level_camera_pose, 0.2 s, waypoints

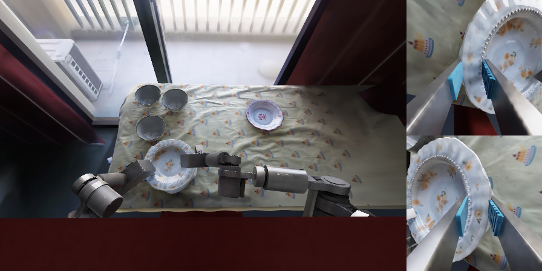R -40 685 246, -38 87 31, 92 34 18, 25. L -211 686 182, 18 93 32, 80 -33 50, 25. Base. Head 0 62. Camera 757, 1 88 47, 100 -1 0
R490671311462587531592534518025 L447672295518593532580467550025 B500500500 E500500

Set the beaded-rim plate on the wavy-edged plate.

R490674311462587531592534517000 L447674295519593531580467550000 E500499
